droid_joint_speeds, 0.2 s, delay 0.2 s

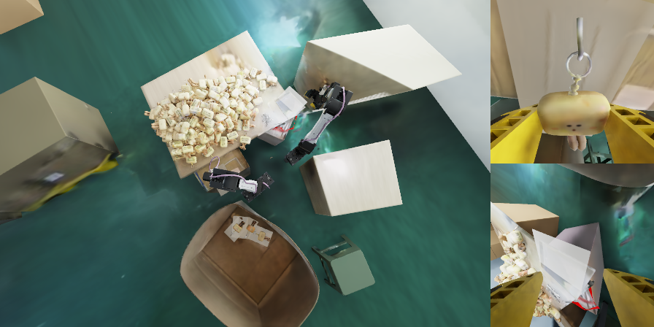R joints -67 131 68 -23 -34 10, 230 -490 61, 55 15 -82, -80 -19 -57, 80. L joints 39 119 37 -10 0 36, 183 325 18, -3 -2 -100, 3 -100 2, 67. Camera 56 230 1439, 8 -7 -99, -64 -77 0

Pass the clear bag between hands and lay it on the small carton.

[0.00, 0.00, 0.00, 0.00, 0.01, 0.00, 0.15, 0.13, -0.57, 0.47, -1.03, 0.01, -0.25, 0.40]
